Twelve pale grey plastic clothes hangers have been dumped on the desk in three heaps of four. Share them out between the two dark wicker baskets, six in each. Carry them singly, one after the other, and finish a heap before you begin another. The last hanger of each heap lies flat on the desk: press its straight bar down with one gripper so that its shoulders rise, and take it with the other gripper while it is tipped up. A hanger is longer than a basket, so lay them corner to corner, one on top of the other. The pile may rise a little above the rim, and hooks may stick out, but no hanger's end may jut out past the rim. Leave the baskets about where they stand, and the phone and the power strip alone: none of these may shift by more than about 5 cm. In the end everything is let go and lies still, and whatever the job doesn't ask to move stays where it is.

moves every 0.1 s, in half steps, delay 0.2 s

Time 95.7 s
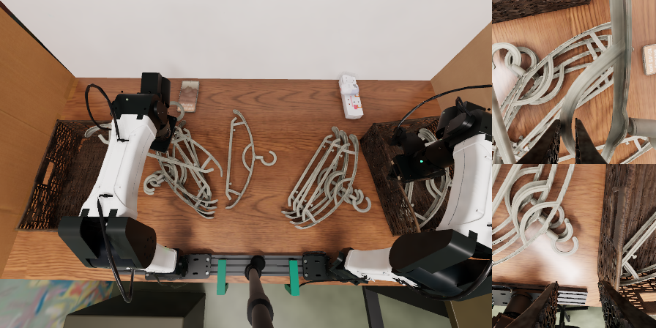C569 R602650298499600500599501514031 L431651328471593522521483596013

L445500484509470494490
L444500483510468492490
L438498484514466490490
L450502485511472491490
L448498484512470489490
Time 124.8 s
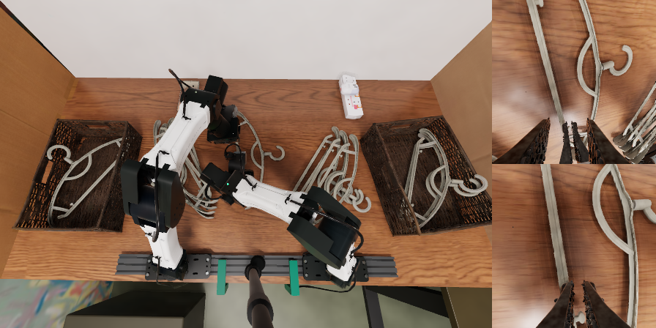C569 R495693314514581557599483500006 L487670337536593506593464498031

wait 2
R495502497
R493506495
R491508496
R490508498
R488508499
R486506503
R485504504
R482508505
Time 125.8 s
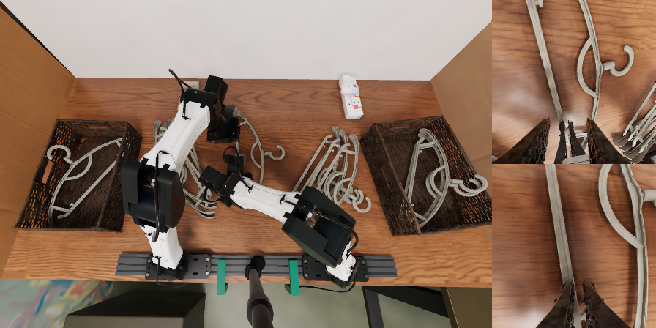C569 R494695313515581557598482500006 L487670337536593506593464498031

R481510504
R480512501
R486512500
R490508500
R493506500
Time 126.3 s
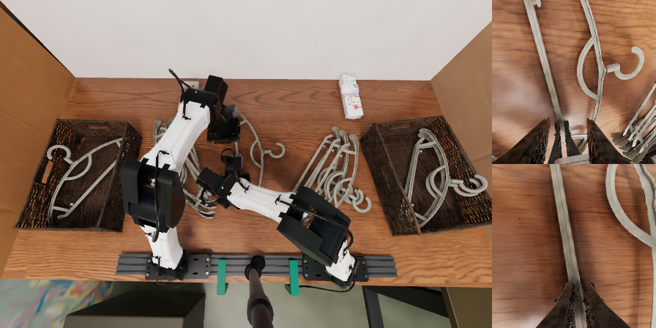C569 R492696313515580558598482500006 L487670337536593506593464498031

R493506500
R493506500
R493506500
R493506500
R494506498
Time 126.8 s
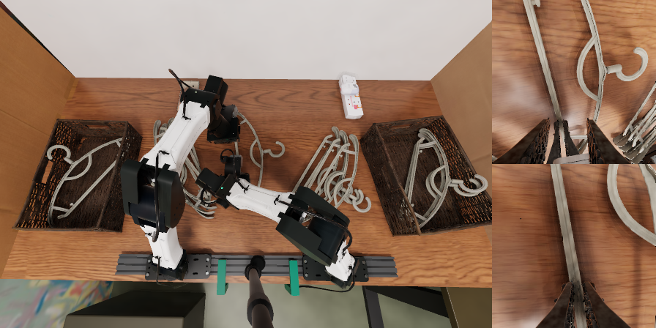C569 R492697314515580558598482499006 L487670337536593506593464498031

R496504499
R497504498
R498504499
hold
hold
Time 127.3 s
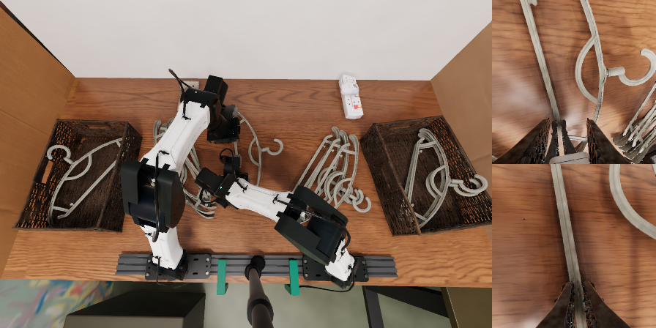C569 R491697314515580558598482499006 L487670337536593506593464498031

hold
hold
hold
hold
hold
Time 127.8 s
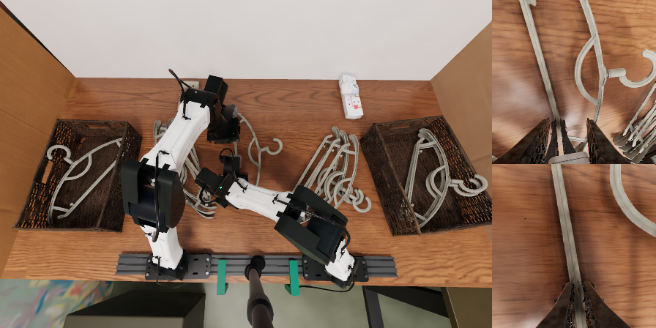C569 R491697314514580558598483500006 L487670337536593506593464498031

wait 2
L507506500497496505500
L516514501494492513500
L532532503488486521500
L539554503482480529500
L535582502481476531500
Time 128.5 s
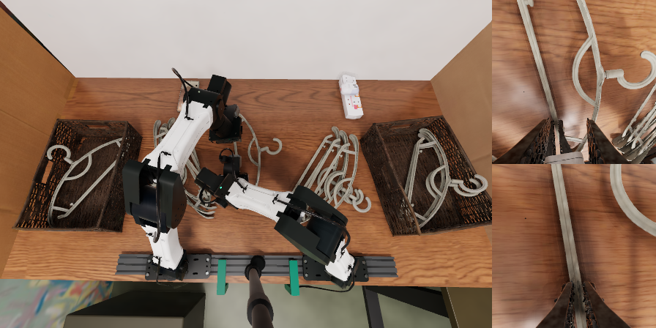C569 R491697314514580558598483500006 L490669337533594507595467499031

L525590503482476529500
L514580505487478525500
L506554509493482517500
L500546510496488512500
L500544510497492508500
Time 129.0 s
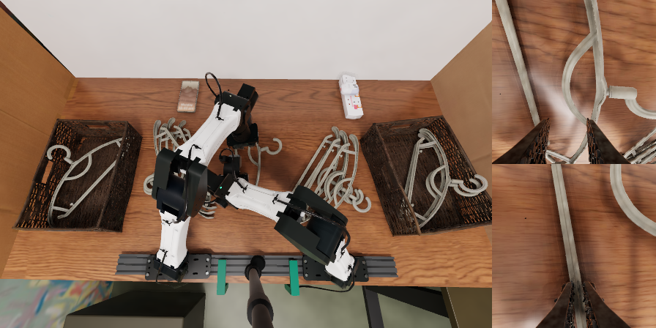C569 R491697314514580558598483500006 L498683336517598500598483511031

L501548506497494505500
L500550500495496507500
L497544493494496505500
L492546487490496508500
L490552486488496506500
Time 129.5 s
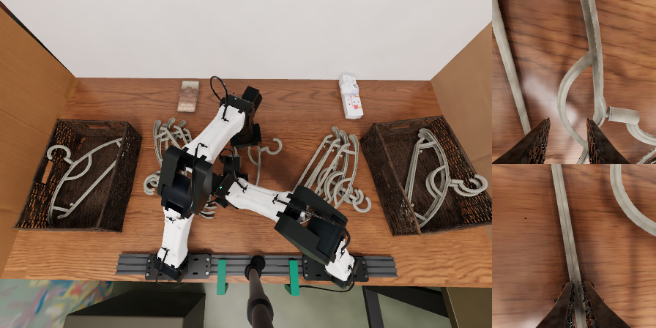C569 R491697314514580558598483500006 L499685339517598504598483513031

L490556486490498508500
L491556484490498508500
L491554482488498506500
L490548483488498506500
L489544485488498506500
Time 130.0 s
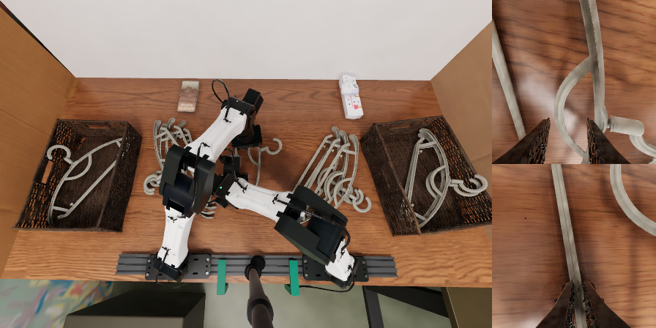C569 R491697314514580558599483500006 L500688339517598504598483513031

L489540485490498508500
L489538485491498506500
L489536485491498506500
L489536485491498506500
L492528487491498506500
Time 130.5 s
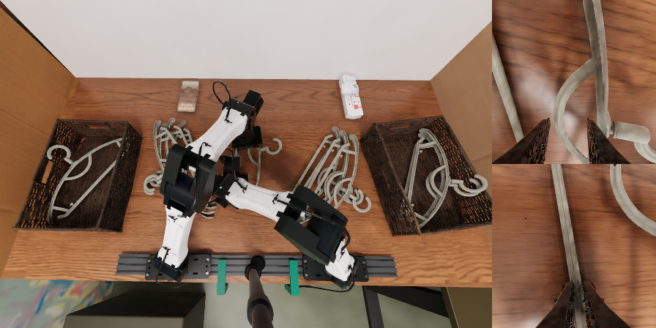C569 R491697314514580558599483500006 L500690338516599503598483513031

L494520491495498504500
L496508495
hold
hold
hold
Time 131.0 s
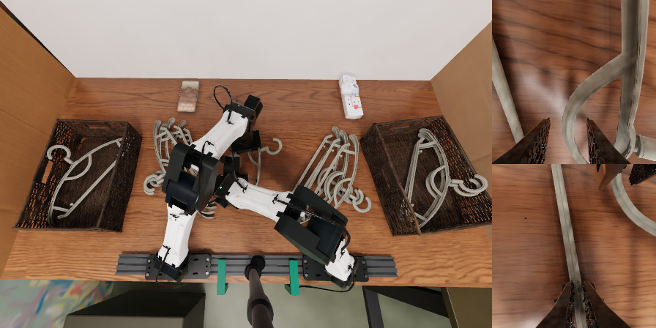C569 R491697314514580558599483500006 L499694337514599499598486515031

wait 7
L502496501500500500468
L502496501500500500468
L501496503500500500489
L501496503500500500489
L501496503500500500489
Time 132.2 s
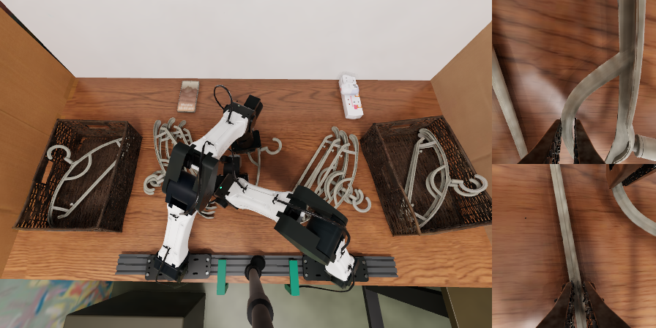C569 R491697314514580558599483500006 L499694337514599499598487515012

R507488486 L502496504
R515476474 L502496504
R535462456501500498512 L502496504
R544446443502500501512 L501496506
R535440449505500503506 L501498506
R535430456510502507500 L500498507
R538422458513504509500 L498500506
R545412460516504509500 L498502503
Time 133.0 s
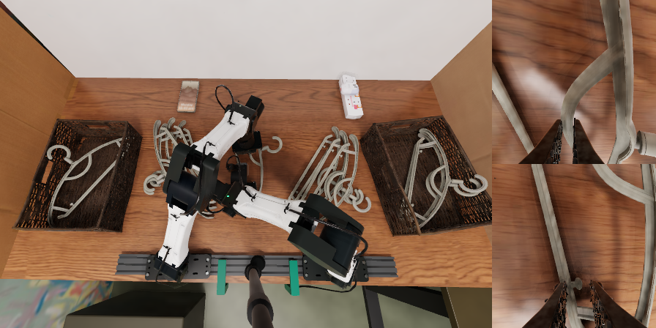C569 R499696303516584552598479503017 L500694336514599499598487514011

R545410460518504510500 L498488503
R546414461518504510500 L498474503
R535426473518506510500 L498470503
R530432482518506510500 L497450501
R525440488519506508500 L496436499
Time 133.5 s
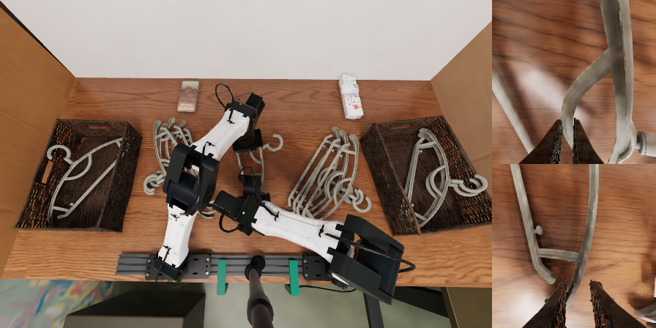C569 R509687292516584552598479503017 L500692337514599500598486514011

R522446493519504508500 L498440503
R509452504519504508500 L499440504
R505456511517504507500 L497442501
R503458514517502507500 L498442503
R500458514517502507500 L498450503
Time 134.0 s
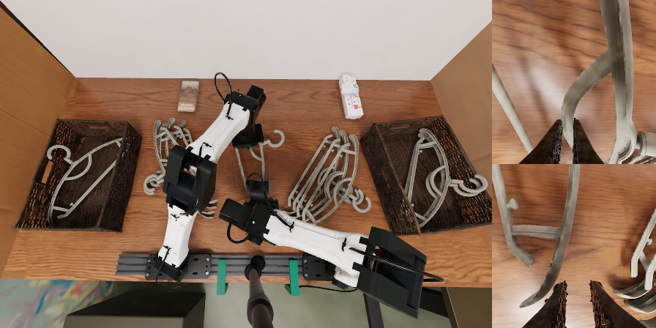C569 R513684287516584552598480502017 L500683337513599498598488515011

R503458514518502505500 L497458501
R503460514518502505500 L497464498
R501464513517502504500 L497466498
R502476511512502501500 L497466498
R503488507507502500500 L498466499
